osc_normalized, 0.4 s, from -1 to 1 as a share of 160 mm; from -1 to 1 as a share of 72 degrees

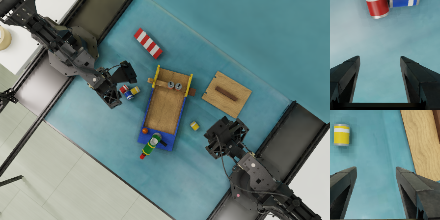R 79 -190 156, 23 43 -87, 97 -18 16, 40. L -41 222 88, -1 -5 -100, -44 -89 5, 39. Camera -27 -23 1068, 5 3 -100, 59 -81 0

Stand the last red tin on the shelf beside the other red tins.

[-0.128, -0.365, 0.061, -0.130, 0.134, -0.051, -0.31, 0.004, -0.022, -0.092, 0.030, -0.003, 0.118, -0.27]
